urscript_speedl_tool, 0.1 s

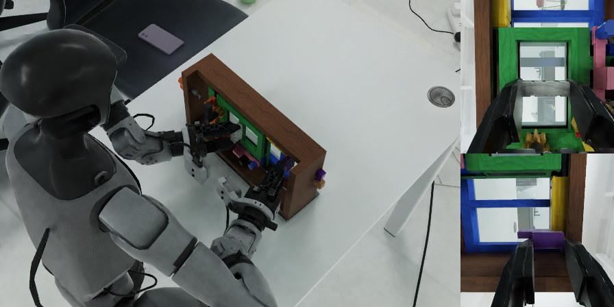R 93 912 558, 47 1 88, 0 -100 1, 28. L 9 945 663, 98 0 20, 0 100 0, 42. Camera 1054, 0 84 55, 100 0 0

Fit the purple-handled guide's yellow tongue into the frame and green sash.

speedl(in_tool([0.014, 0.000, 0.006, 0.00, 0.00, 0.00]), a=5) # right
rq_move(187) # right
speedl(in_tool([0.000, 0.000, 0.000, 0.00, 0.00, 0.00]), a=5) # left
rq_move(255) # left
